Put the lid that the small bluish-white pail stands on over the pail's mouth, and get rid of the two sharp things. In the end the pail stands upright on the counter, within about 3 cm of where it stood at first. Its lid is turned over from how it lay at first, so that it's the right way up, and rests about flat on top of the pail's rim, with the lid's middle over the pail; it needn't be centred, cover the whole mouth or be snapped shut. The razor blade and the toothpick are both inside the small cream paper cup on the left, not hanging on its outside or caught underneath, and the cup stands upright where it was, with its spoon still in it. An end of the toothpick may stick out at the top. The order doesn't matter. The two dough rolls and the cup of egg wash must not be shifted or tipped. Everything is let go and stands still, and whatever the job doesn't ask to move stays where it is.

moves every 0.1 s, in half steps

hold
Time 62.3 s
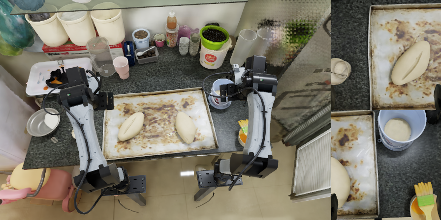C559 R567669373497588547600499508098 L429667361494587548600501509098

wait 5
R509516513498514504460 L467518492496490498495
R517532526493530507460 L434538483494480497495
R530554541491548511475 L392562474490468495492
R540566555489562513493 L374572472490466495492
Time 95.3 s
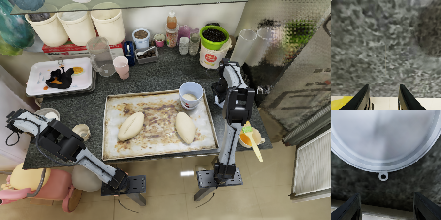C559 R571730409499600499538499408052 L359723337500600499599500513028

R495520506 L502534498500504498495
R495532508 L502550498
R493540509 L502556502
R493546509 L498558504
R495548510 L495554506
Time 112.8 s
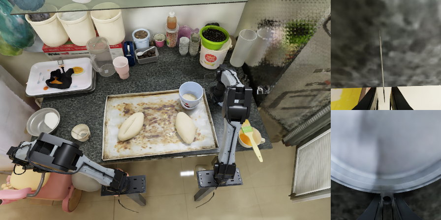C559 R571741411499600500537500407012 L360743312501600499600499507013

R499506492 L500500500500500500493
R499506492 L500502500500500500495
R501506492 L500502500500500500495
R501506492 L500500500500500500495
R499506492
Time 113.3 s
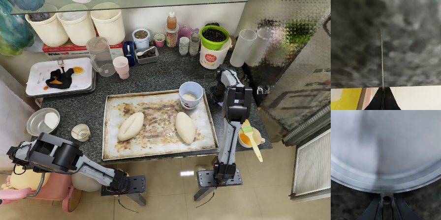C559 R571741411499600500537500407012 L359743312501600499600499507001

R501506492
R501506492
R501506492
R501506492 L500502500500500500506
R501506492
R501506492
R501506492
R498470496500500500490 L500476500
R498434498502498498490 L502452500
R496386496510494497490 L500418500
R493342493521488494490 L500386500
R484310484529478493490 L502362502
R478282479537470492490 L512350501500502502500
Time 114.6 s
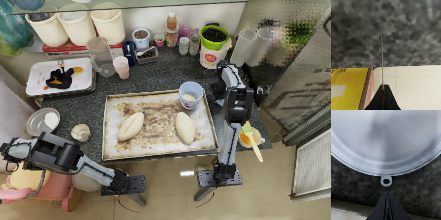C559 R569732409499600501540501409002 L358734312501600499600499507001

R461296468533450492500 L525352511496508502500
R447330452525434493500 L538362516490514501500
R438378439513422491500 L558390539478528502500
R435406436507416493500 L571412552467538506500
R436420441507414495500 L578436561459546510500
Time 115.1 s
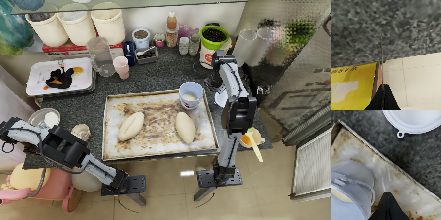C559 R556707404498599512575509435000 L363715324498600493599501488001

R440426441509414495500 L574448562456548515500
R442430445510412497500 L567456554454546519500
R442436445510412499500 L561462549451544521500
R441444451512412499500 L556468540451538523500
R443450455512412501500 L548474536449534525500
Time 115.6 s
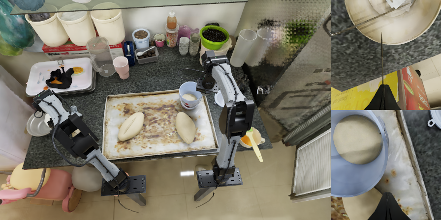C559 R543703397494599510598508482000 L378712344483595474587502450001

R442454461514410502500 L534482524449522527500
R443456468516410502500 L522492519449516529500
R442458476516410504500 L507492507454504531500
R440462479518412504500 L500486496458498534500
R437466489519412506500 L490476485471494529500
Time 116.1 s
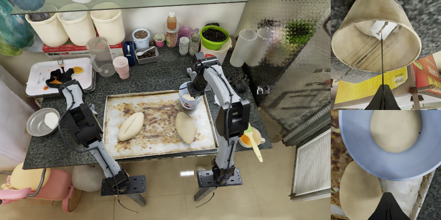C559 R531703392489599507593508536000 L385717353468583455579497439001

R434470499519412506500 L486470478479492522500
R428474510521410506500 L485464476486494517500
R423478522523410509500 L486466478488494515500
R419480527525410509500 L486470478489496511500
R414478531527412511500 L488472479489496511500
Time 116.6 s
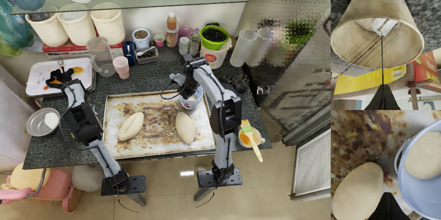C559 R519705392485599504565507575000 L385716352465581452581499441001

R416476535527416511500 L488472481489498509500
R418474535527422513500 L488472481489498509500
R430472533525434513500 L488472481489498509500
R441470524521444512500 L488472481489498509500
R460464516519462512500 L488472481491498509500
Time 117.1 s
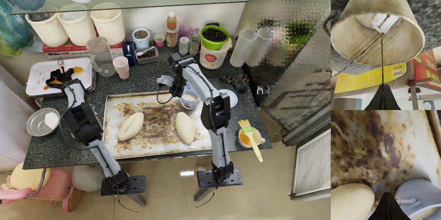C559 R505709397480598504524501597000 L384715352464580451580500441001

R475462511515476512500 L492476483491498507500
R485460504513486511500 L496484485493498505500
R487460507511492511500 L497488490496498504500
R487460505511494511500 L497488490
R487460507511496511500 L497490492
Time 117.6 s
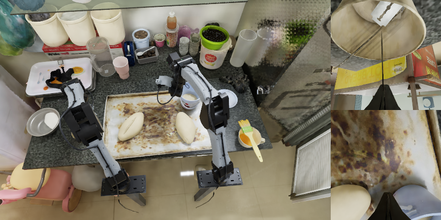C559 R504708397480598504517500598000 L384714351463578450581500441001

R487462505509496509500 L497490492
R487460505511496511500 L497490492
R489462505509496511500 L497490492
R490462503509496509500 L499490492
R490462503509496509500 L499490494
